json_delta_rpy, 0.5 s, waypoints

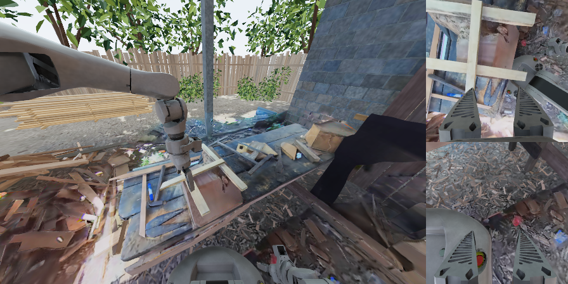R 228 -299 -178, 34 0 -94, 0 -100 0, 119. L 422 147 291, 0 0 -100, -78 -62 0, 119. Base. Camera 46 23 748, 84 -1 -54, -1 -100 1

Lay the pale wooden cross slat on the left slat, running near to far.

{"right": {"position": {"x": 0.0, "y": 0.1, "z": 0.0}, "rotation": {"roll": 0.1, "pitch": 0.0, "yaw": 0.0}}, "base": {"forward": 24.6, "left": 7.9, "turn_left": -1.5}}
